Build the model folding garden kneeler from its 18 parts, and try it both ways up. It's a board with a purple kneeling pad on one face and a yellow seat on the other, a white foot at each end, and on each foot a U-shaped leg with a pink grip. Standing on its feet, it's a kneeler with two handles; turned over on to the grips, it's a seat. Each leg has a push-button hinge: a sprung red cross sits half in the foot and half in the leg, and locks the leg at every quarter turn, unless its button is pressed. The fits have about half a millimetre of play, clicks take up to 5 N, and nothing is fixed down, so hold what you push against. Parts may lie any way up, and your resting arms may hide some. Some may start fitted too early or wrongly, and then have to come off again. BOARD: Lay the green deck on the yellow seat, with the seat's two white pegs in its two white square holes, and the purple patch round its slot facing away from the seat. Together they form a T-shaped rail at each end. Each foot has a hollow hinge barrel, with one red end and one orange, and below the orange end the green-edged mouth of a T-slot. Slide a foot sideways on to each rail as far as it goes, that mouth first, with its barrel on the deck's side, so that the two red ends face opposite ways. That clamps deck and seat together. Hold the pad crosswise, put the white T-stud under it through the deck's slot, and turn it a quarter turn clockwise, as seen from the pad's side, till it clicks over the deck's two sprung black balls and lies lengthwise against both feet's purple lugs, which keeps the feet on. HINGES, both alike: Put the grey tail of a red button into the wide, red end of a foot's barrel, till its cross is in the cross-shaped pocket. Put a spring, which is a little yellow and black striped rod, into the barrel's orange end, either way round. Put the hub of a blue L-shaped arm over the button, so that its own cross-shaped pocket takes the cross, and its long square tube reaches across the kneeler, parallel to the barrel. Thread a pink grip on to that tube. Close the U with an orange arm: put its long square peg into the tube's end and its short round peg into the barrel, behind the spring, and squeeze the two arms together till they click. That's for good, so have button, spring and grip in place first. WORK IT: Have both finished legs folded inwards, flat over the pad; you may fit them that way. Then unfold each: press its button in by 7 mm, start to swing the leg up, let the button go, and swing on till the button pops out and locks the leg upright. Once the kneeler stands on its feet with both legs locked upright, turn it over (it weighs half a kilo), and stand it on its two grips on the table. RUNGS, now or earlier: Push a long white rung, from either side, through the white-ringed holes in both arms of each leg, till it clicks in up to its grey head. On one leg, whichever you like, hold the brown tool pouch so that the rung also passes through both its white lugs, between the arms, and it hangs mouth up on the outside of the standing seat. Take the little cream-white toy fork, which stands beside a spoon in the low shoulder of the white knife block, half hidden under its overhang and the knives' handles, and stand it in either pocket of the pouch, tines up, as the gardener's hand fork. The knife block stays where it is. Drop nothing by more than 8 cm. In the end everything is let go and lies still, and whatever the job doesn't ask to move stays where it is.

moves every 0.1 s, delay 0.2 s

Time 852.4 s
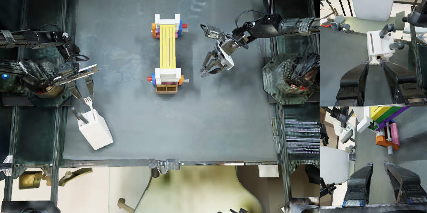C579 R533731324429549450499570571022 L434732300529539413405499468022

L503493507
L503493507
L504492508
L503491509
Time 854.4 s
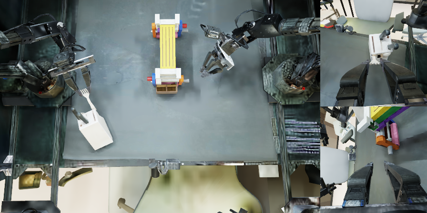C579 R533731324429549450499570571022 L433725306530540413405500467022

hold
L503496504
L506492508
L508488509500501505490
L509486510500502510490
L508488505501503515490
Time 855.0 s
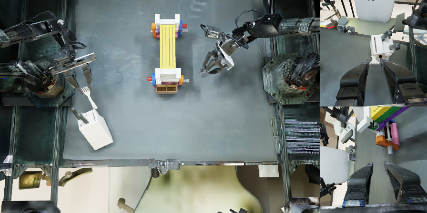C579 R533731324429549450499570571022 L435723308530540413406499466022

L507490500502505519490
L507492497503505521490
L507492497504504521490
L508493498506503521490
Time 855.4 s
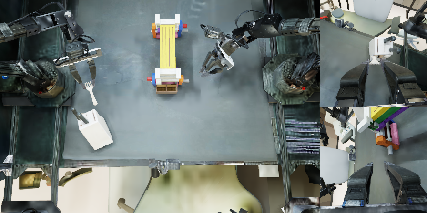C579 R533731324429549450499570571022 L438719310521544413408479467022

L509493498507503520490
L511493498508503519490
L511493498508502519490
L512494498510501519490
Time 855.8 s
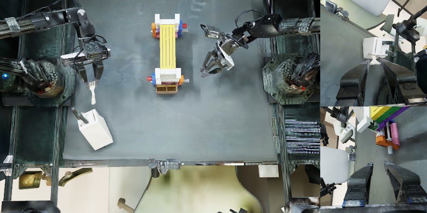C579 R533731324429549450499570571022 L441716310506552415417455467022

L512494498511501519490
L513493498512501517490
L513493498512500517490
L514494498513499516490
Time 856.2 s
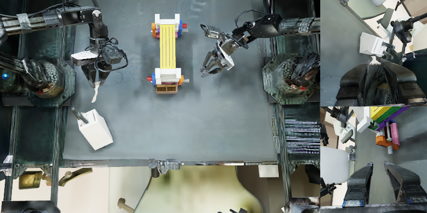C579 R533731324429549450499570571022 L446714310492560420433437460022

L515494499513498515490
L516493499515498514490
L515493498515498514490
L516493498516497513490
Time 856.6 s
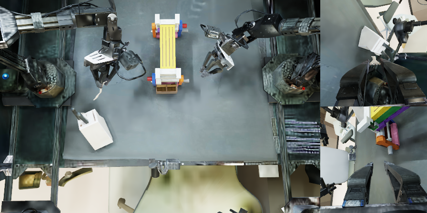C579 R533731324429549450499570571022 L451712310480567428452430448022

L517493498517497512490
L517493498517496511490
L517494498518496510490
L518493498518495508490
